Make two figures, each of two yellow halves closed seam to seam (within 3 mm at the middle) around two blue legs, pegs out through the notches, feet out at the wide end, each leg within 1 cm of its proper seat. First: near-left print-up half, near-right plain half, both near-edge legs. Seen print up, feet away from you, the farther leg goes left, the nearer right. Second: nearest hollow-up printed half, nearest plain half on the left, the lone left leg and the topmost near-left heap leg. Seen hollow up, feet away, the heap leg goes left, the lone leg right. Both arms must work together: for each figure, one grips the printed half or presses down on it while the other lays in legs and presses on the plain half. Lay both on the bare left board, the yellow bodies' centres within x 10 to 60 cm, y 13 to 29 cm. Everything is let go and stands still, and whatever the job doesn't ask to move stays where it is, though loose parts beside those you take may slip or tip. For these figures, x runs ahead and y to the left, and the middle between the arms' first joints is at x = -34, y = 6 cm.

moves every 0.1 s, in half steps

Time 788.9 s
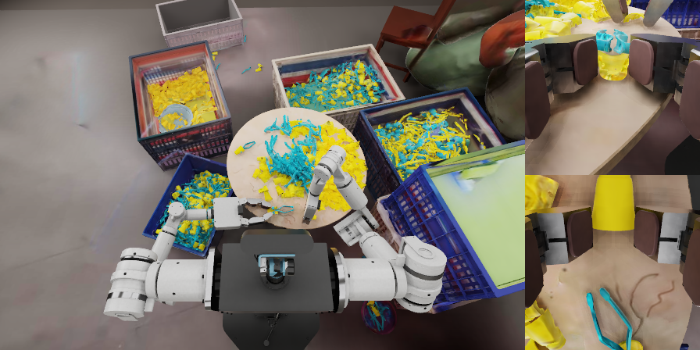C563 R554837370500600499472499404033e607779342 L509835374598517513513501401028e385804282

R500504500500500500506
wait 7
R500496500
R500494500
R501488501
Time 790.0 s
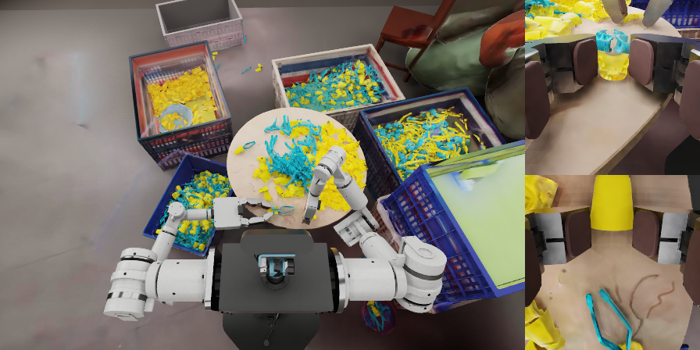C563 R555837370501600499472499404032e607779342 L509835374598517513513501401028e385804282

R500484500500498500500
R499476501500486500500
R499468501500476500500
R497464503500464500500
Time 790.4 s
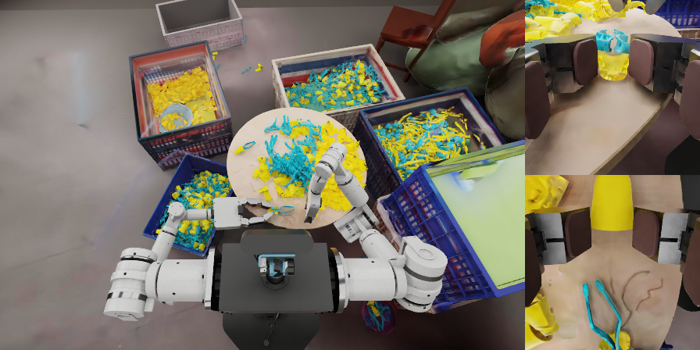C563 R555832370501600499481499402032e607777344 L509835374598517513513501401028e385804282

R494464503500456500500
R487474504500448500500
R480484505500442500500
R477490504501440499500
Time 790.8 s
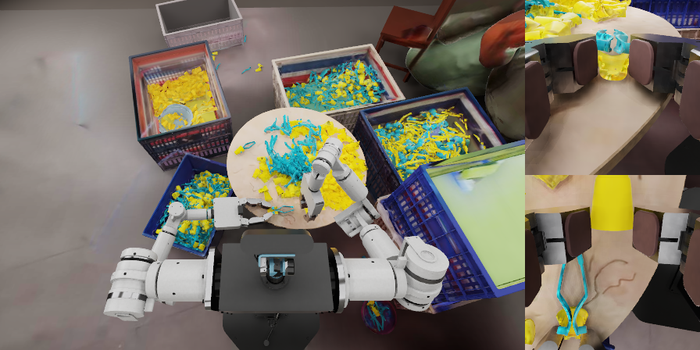C563 R552826370500600499521499402032e606771350 L509835374598517513513501401028e385804282

R476492506501438499500
R473494506500436500500
R473494506500436500500
R474494504500438500500
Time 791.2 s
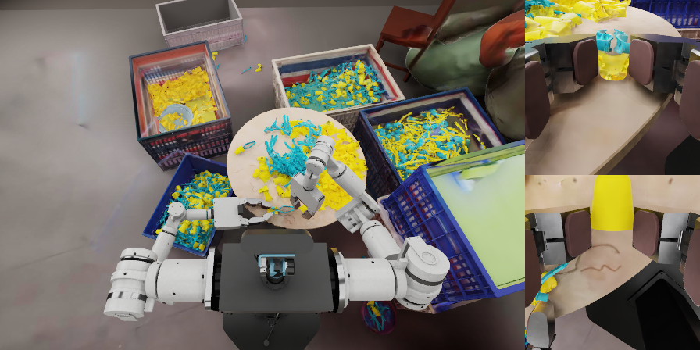C563 R545825371501600500569499427032e605765354 L509835374598517513513501401028e385804282

R474492504500438500500
R474492504500438500500e483484508
R473494506501438499500e481486506
R470494503500436500500
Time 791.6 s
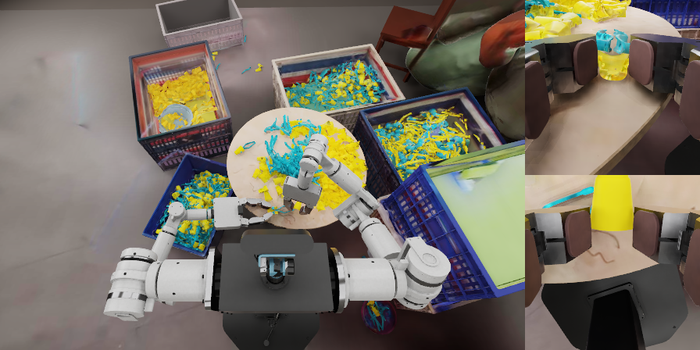C563 R540824372501600500595500467032e603760356 L509835374598517513513501401028e385804282

R473494503500436500500
R476496506500438500500
R476498506500438500500
R477500504500438500500e482492500
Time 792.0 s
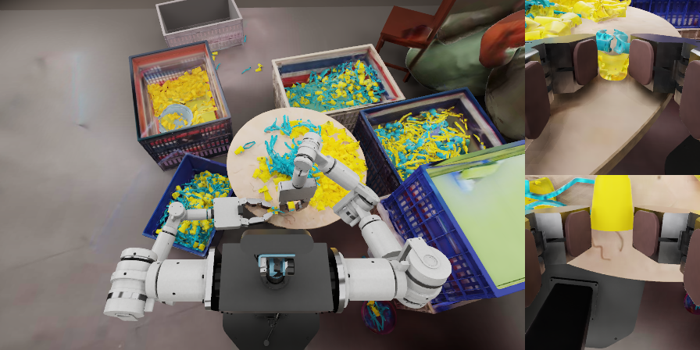C563 R534823373500600500599500516032e601756358 L509835374598517513513501401028e385804282

R477502504500438500500e480496499
R474502502500438500500
R477500504500438500500
R478500506500438500500
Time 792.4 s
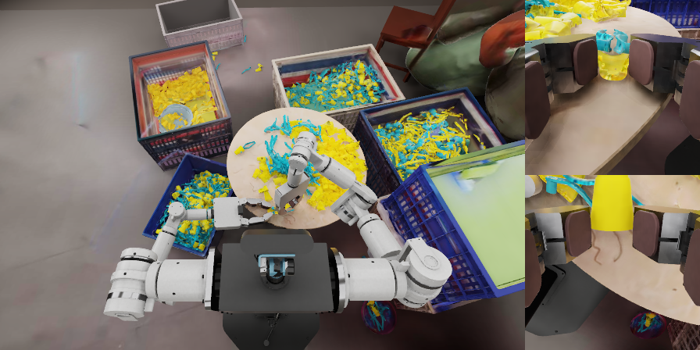C563 R529823373500600500580500560032e598753359 L509835374598517513513501401028e385804282

R478502506500438500500e482492500 Le489498499
R477502504500438500500e479496498 Le489498499
R474502502500438500500
R477502504500438500500
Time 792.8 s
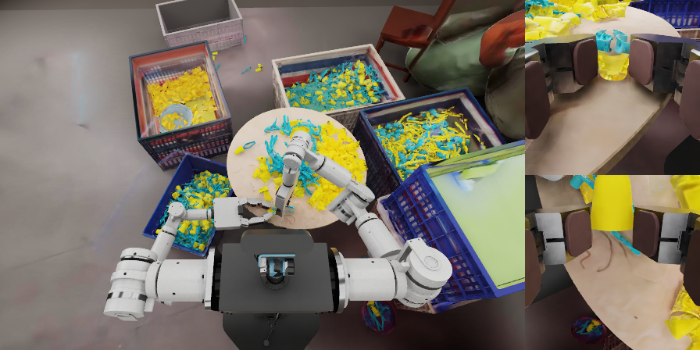C563 R524824374499600500543500590032e595751359 L509835374598517513513501401028e384804282

R477500504500438500500
R477500504500440500500 L500498500500500500509
R477502504500442500500e478496496 L500498500500500500509
R477504504500454500500e474504492 L500500500500500500508
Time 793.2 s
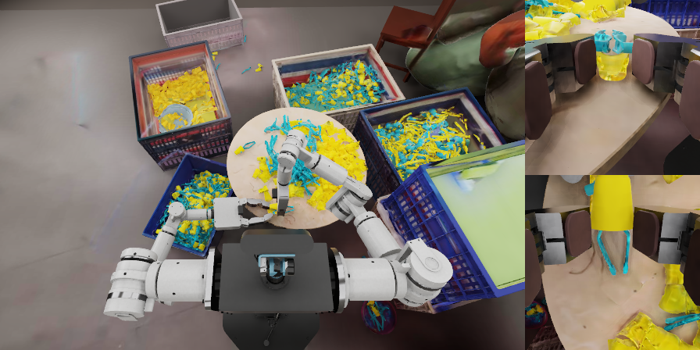C563 R520824376499600500499500600032e591748360 L509835374598517512512501401037e384804282

R472506499500466500500 L499500501500500500507
R476508497500480500500 L496500501500500500512
R479508498500492500500 L494500500500500500509
R485508498 L494500500
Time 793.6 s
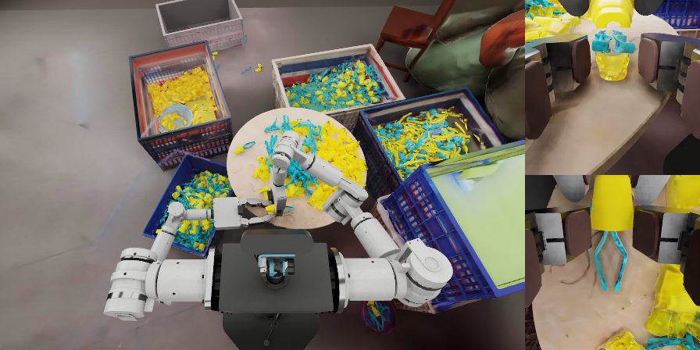C563 R515826375499600499487501599032e587748359 L509834374598517512512501401050e383804282

R489506497 L493500498
R494502500e490510492 L496500498
Re495510494
R497500497
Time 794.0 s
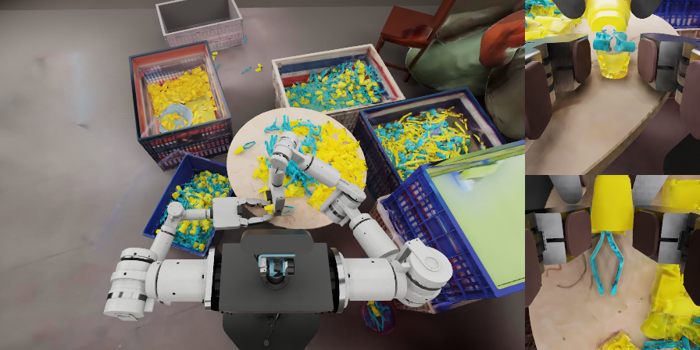C563 R514826376499600500486500599032e586749358 L508834374598517512512501401050e383804282

hold
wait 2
R504500496504502496500
R509502492506504492500
R508502490508504490500
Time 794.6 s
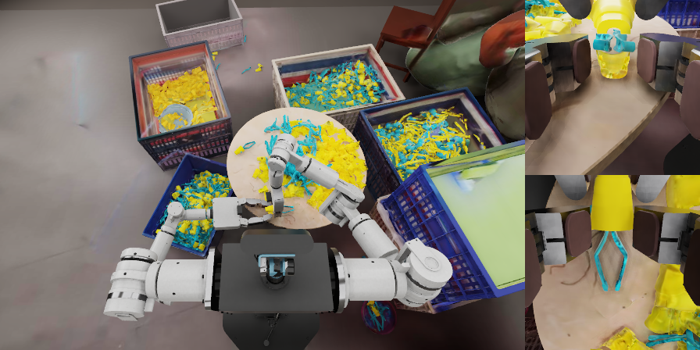C563 R515826374503600503489498599032e584748357 L508834374598517512512501401050e383804282

R507502493508504490500
R506504495505502493500
R504508496503502494500
R504510499503502494500e485512489
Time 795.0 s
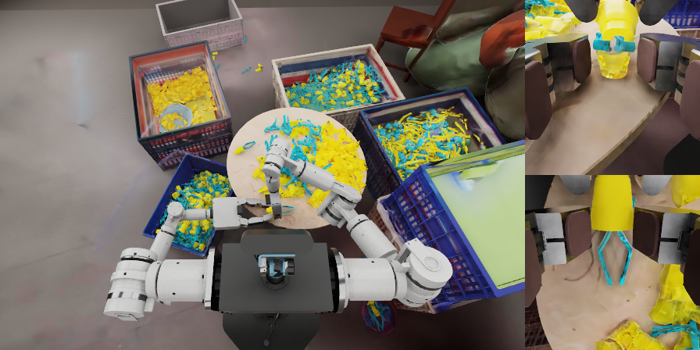C563 R516828374508599506490494599032e581748356 L508834374598517512512501401050e383804282

R503512500e486514488
R500514497503500497500
R503512500
R501506499
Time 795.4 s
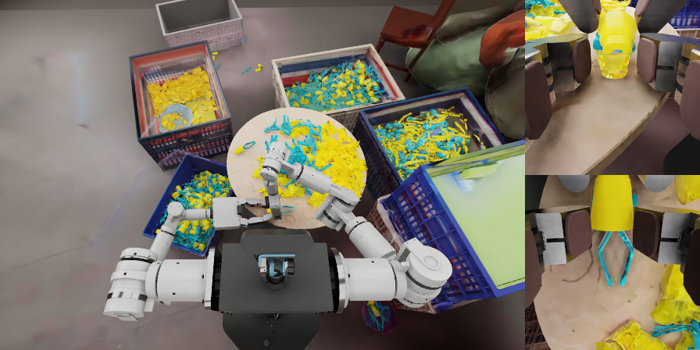C563 R517830374510599508491493599032e579750354 L508834374598517512512501401050e383804282

hold
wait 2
R501502504501498499500
R502504509501496499500
R501506507501496499500
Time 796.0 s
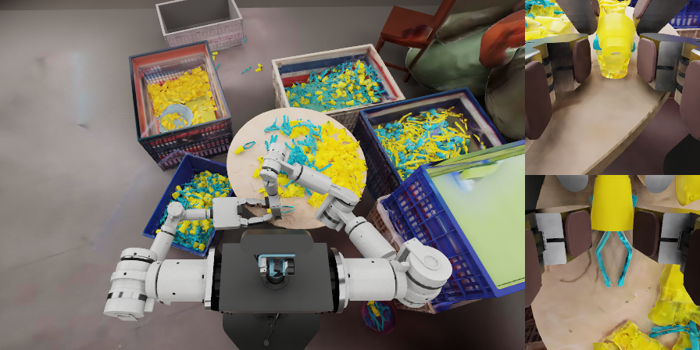C563 R517831374511599509489493599032e579751354 L508834374598517512512501401050e383804282

R500508503501496499500
R500504500
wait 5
R500502500
hold
hold
hold
R500500500500500500514
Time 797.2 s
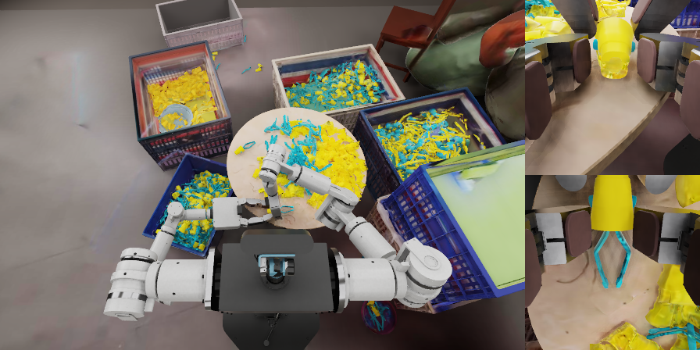C563 R517831374511599509487492599037e579751354 L508834374598517512512501401050e383804282

R500500500500500500514
R500500500500500500515
R500498500501500501510
hold
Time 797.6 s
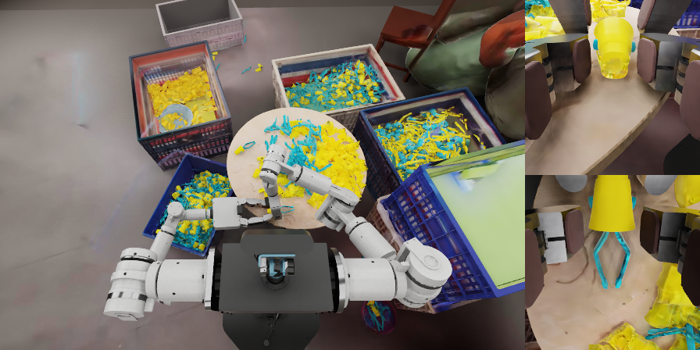C563 R517831374511599510487492599056e579751354 L508834374598517512512501401050e383804282

R500498500e495508494
R500494500e492504494
R497492497
R499486499
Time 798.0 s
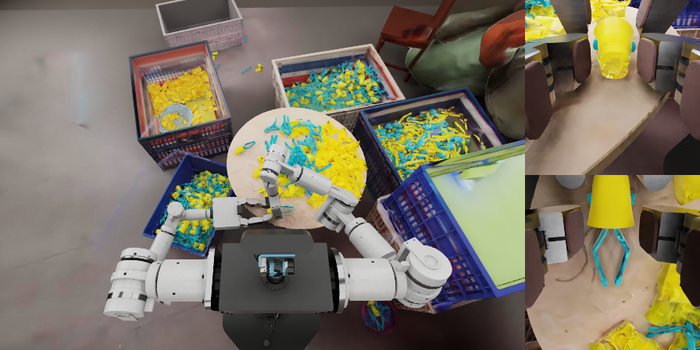C563 R517831374511599510487492599056e579751354 L508834374598517512512501401050e383804282

R497480500
R497476500
R496474498500502500500
R493478498500518503494
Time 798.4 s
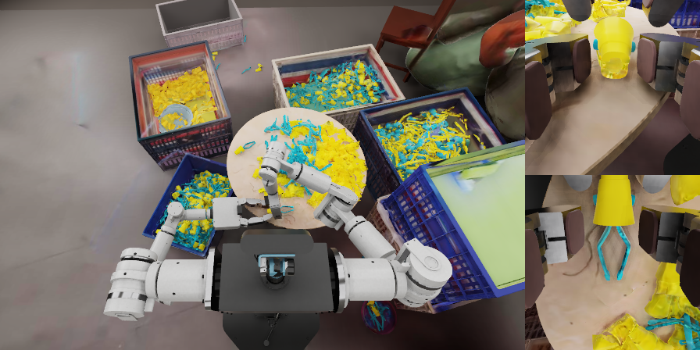C563 R517826373511599509488492599056e578749355 L508834374598517512512501401050e383804282

R493482501503530503494
R489488499501550504500
R486492502501566507500
R486494505501572507500 L497500500500500500494
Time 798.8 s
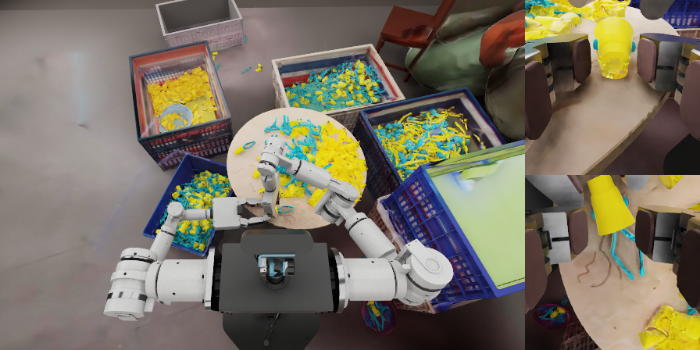C563 R514824373510599506525492596051e578743357 L508834374598517512512501401050e383804282

R484498501501574507500 L494498500500500500494
R482498498500574506500 L496500501500498500496
R480496499500572506500 L499502501500500500492
R482496500500572506500 L501500499500500500494e490496504
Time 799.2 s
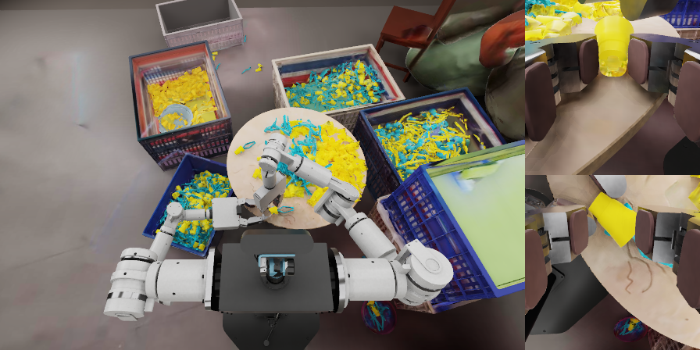C563 R510824373505600502578495562050e578743357 L507835374598517513513501401032e383803282

R483496499500572506500 L504500499e490498501
R486496499500564506500 L506502497500500500506
R486498499500556506500 L506500500
R490498501501542504500 L503500500500500500505
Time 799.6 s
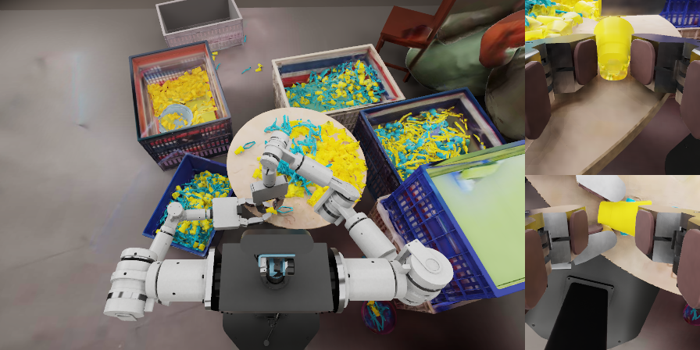C563 R507823373501600500598499521050e578744357 L508835374598517513513501401029e382803282

R494498500500528503500
R497500500501512501500
hold
hold
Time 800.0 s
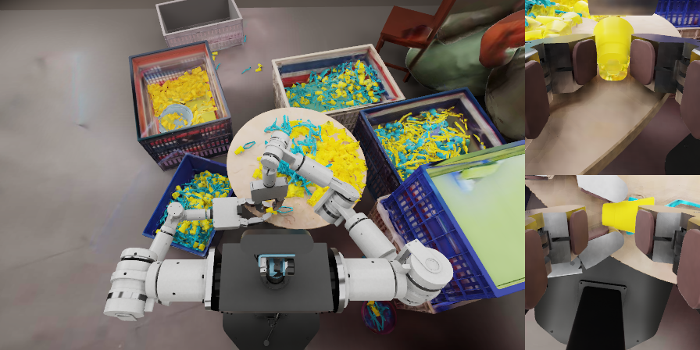C563 R506823373500600500599500512050e578744357 L508835374598518513513502401029e382803282

hold
hold
hold
hold
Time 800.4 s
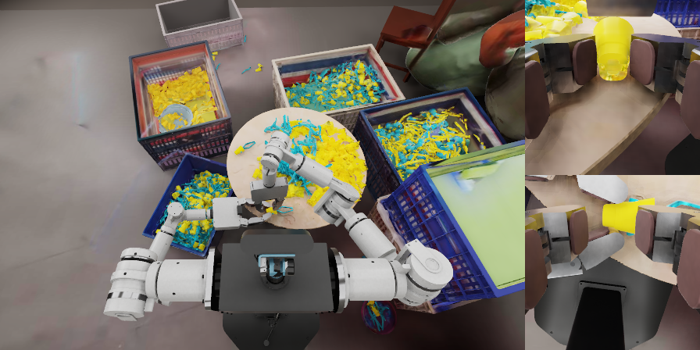C563 R506823373500600500599500512050e578744357 L508835374598518513513502401029e382803282

hold
R497504500499502501500
R494510500
R494512500500504500500
R494512500
